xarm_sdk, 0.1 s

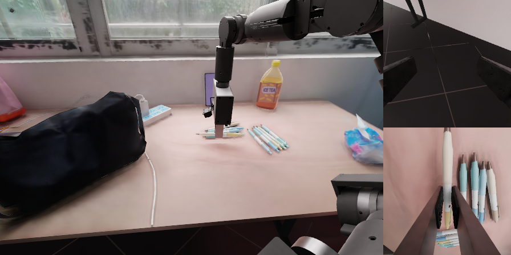R 493 -404 39, -1 0 -100, 79 -61 0, 11. L 566 403 -370, 74 1 -67, 1 -100 0, 86. Base. Head -35 32. Camera 129 -43 370, 70 -49 -52, -57 -82 0
right.set_servo_cartesian([492.8, -403.9, 39.0, -179.8, 0.4, 52.3])
right.set_gripper_position(106)
left.set_servo_cartesian([565.9, 403.3, -369.8, 179.8, -47.6, 0.8])
left.set_gripper_position(850)
base.move(0.0, 0.0, 0.0)
head.move(-34.8, 32.0)

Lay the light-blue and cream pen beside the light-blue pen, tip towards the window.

right.set_servo_cartesian([485.7, -413.3, 43.5, -179.9, 0.4, 44.7])
right.set_gripper_position(67)
left.set_servo_cartesian([566.0, 403.3, -369.7, 179.8, -47.6, 0.8])
base.move(-0.1, 0.0, 0.0)
head.move(-34.7, 32.0)
